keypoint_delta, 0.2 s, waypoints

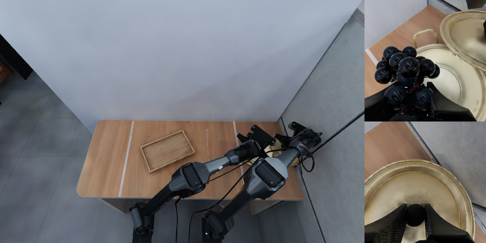R 490 834 411, 13 95 30, 81 7 -58, 23. L 335 836 426, 38 79 48, 71 8 -70, 34. Camera 955, -1 83 56, 100 1 0

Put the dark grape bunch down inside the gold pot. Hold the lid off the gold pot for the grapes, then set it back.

R517492490527498501514493507 L502496499503495504511498497
